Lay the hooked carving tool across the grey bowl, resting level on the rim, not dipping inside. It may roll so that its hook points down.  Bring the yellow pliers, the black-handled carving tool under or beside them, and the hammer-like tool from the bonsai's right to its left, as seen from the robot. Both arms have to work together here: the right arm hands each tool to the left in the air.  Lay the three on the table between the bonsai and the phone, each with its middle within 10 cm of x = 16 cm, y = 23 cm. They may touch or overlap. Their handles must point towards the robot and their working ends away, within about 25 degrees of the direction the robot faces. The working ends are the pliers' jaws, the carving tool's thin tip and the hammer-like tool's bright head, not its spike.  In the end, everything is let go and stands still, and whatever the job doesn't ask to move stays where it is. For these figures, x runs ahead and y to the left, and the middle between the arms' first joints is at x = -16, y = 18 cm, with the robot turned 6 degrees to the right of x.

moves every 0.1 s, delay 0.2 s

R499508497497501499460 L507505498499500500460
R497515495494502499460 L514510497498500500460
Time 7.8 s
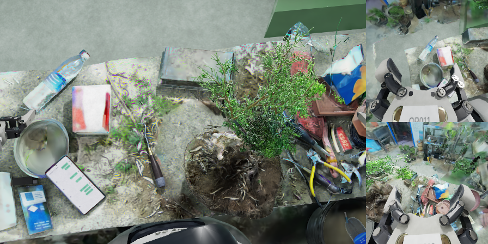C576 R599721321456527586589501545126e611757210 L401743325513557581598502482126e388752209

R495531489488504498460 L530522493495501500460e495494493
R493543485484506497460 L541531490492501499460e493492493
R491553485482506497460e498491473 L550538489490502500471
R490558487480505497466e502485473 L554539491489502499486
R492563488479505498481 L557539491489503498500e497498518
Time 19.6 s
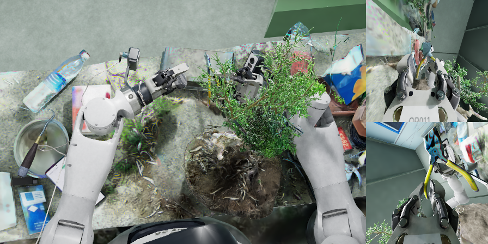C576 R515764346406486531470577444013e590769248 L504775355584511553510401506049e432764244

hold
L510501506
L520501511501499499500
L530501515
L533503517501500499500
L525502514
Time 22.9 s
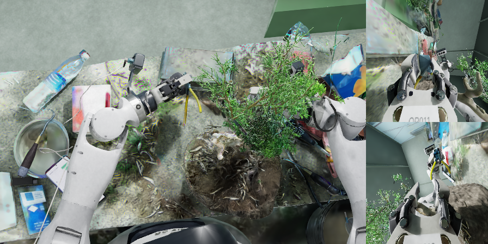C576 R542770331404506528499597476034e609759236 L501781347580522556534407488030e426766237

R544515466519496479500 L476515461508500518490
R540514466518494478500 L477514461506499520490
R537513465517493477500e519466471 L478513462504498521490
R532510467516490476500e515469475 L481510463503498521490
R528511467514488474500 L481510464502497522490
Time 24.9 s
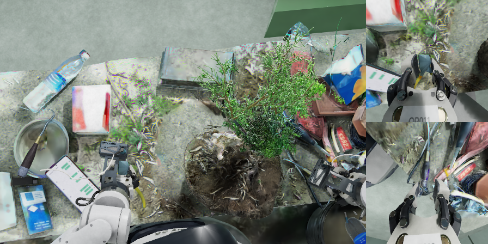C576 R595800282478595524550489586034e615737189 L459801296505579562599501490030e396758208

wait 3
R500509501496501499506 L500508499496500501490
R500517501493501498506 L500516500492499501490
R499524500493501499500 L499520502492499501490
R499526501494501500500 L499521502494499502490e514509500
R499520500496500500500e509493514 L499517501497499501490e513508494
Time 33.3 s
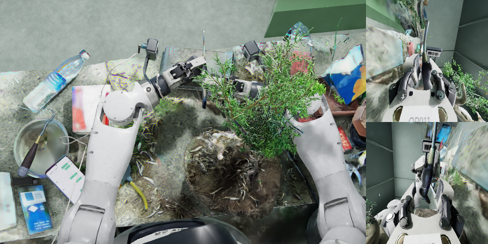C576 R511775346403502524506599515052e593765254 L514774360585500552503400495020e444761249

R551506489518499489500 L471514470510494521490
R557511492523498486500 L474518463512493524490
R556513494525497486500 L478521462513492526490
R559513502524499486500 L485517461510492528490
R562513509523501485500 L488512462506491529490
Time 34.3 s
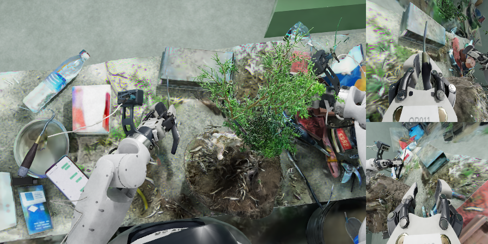C576 R563787347419541542559551563043e612753243 L489789330537557574585447498020e425771219

R499513489500515471500 L459510478492493525490
R493514487499514473500 L455516480492493524490e487495506
R491514488499513474500 L457518483492495523490e497499498
R491515490499508481500 L474522487493496514490
R491513494500504490500 L488521495497498508490
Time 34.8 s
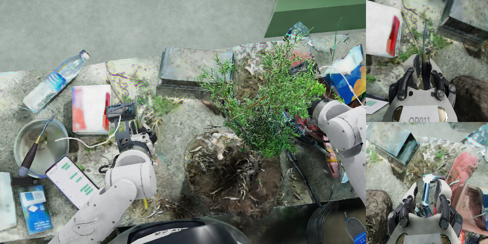C576 R566795344463572558590514541043e617751233 L468795321498574567598489516019e417768225

R496508498500502496500 L496512498499499504490e510505491
R496502498 L499504499e510505491
hold
hold
hold
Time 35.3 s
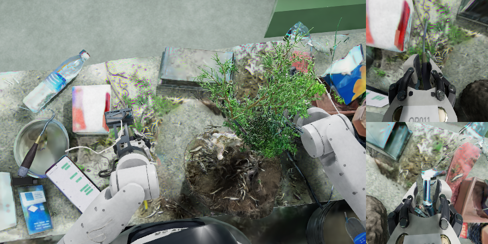C576 R564799342477577560594501535043e615752234 L463801318488577563598500519019e419769222

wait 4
R500509500500501498500 L500508500498501499490
R500517499501501497500 L501515499495501498490
R498523498 L499520498495501499490e517506487
R499527497499501499500 L500521499496501499490e522507483
R500522497 L499520496497499498490
R499515498 L499513498
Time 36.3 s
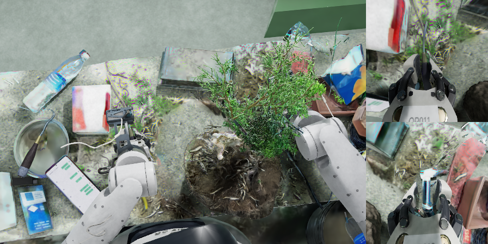C576 R564806342480576561594498534043e615753234 L464806318490579560599500517019e422770220

R500507500500500500460 L500506499499500500514
R499504499500500500460 L500503499499500500513e508502495
R499501499500500500471 L500501499499500500510e508502495
R499501499500500500471 L500502498
R499501499500499500471
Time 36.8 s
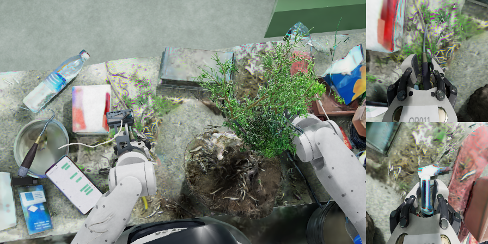C576 R564810342481577561594497533029e613755233 L463811318491581558598499517031e426771216

hold
hold
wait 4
R500497500 L500497500
R500493500 L500495500
R502474503499499508490 L502481502503501498500
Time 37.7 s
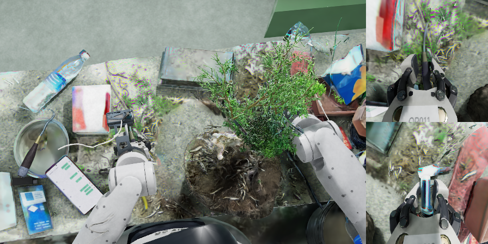C576 R564810342480577561594497534029e614754233 L463811317490581557598499518031e427771215

R503455507500499515490 L503469503504502495500e506501494
R513443517501498519490 L511467509509506489500e506501487
R514444519500495524490 L518470514513509484500
R521444524500496525490 L520477515514509484521
R521444524500497525490 L521482517514509484521
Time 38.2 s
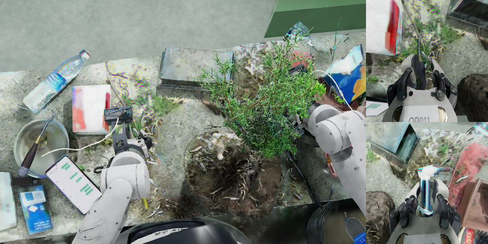C576 R564792343453570555588527540029e616751235 L469798321509574567598482507031e428772212

R520444525500496525490 L524486517513509484512
R517445525499495526490 L523487519512509483500
R512448525497495527490 L523486519511510482500
R507452523496495528490 L520485520510509482500
R487474518491496526490 L521483522508509481500
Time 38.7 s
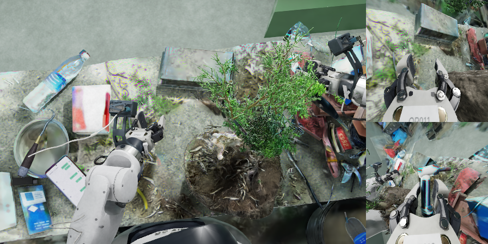C576 R571769352423545546564562546029e614750244 L482790329540551576588456483051e429772209

R470494513487497524490 L521482523506510481500
R453510512487501520490e484511510 L520479524505510481500
R447516516488507516490e486515499 L520477525504510480500
R445516518489510514490 L521475526501509480500
R445508524491513517490 L522474527499509482500
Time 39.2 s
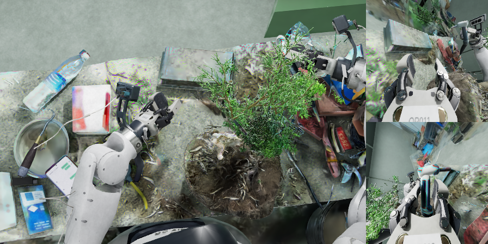C576 R559763360410516540530590532029e604754257 L495780338569522569561431461051e432771218

R450495527492513520490 L524471528499510482500
R453489528493512522490 L525471529498510482500
R461481527494510523490 L524476527498508486500
R467478525495507524490 L524481524498506488500
R479479520497505518490 L519488517499503493500
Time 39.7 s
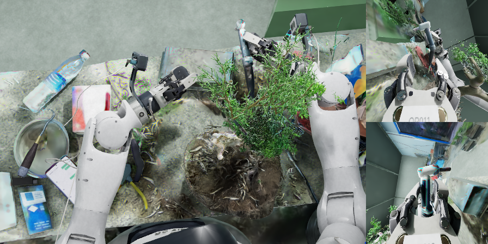C576 R534766374419495559502599512029e590765258 L508767351583497555527414456051e439767237

R487483513498504512490 L515495511500501498500
R496488507500502507490 L507497506
R498493503 L503497502e496498504
R501494502 L501498501e495499502
R501493502
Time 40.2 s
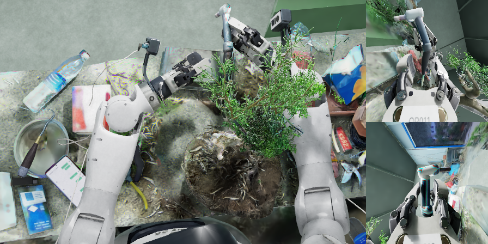C576 R526761381426480565480598507029e578768261 L515763357585491552517412456051e444763247

R500493501
R500493501
R500494501
R500496501
hold
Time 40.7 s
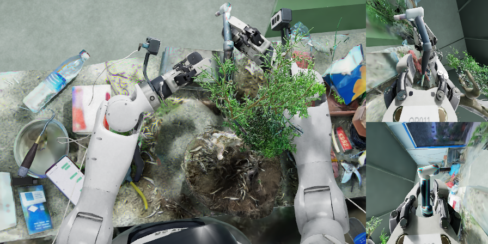C576 R526760381427479565479597508029e578768261 L516763357585491552517412456051e443762248

hold
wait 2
L510498505
L520496510501499501500
L530494514501499502500
L533494516501499501500
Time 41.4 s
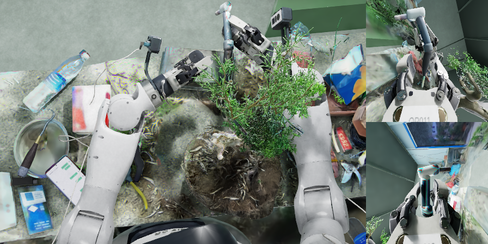C576 R526759381427479564479597508029e578768261 L518762359585491552518412456051e444761249

L525496512
L516499508e500490513
L506501504499500501460e495495508
L502502500500500502460
L500501500500500501462
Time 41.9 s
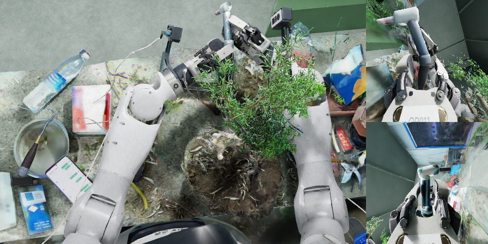C576 R526759381427479564479597508029e578768261 L530760365584491553520413455038e449755256

L500501500500500500466
L500501499500500500466
L500501499500500500466
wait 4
R500501500500500500522
R500501500500500500522
R500500500500500499518
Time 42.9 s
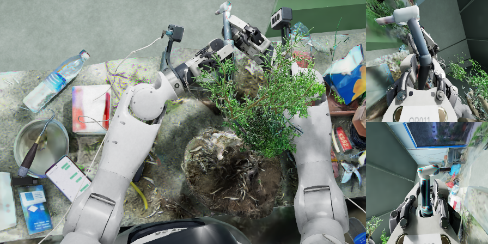C576 R526759381427478564479597508032e578768261 L530760364584492554520413455034e449755257

L499497502
L499497502
R501502499 L499497501
R500502499 L500498501
R504502496 L491500495500499502490
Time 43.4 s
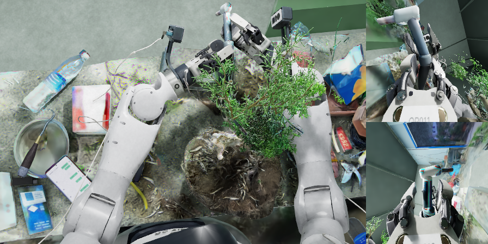C576 R526758381427478565479597509050e578768261 L530761364584492553520413455034e448756255

R508501493 L483502488499499504490
R515500488 L475512474499497513490
R520500483 L472519464498495523490
R517501485 L473522457498494526490
R512501490 L476522454498494527490
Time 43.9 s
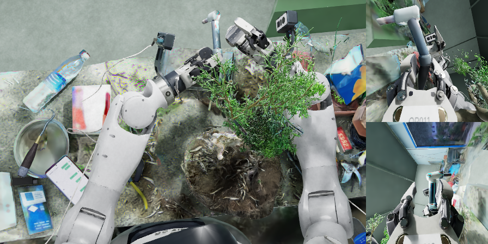C576 R531759376426479564479597508050e581769258 L519767356581511558540418460034e440762247

R506499495 L476525453496495528490e466508471
R503499498 L476523454496496528490e467503479
L474523453498495528490
L474524451499494526490
L475526448499493525490
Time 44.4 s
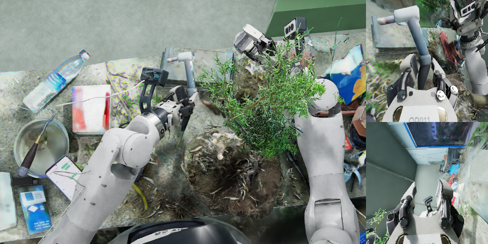C576 R534759374426479564480598508050e584770254 L504779337559549565578445471034e425768233

L475527447500493525490
L477528449500493523490
L479529452499493522490e495502479
L489527468499496515490e508506477
L499525481498498507490
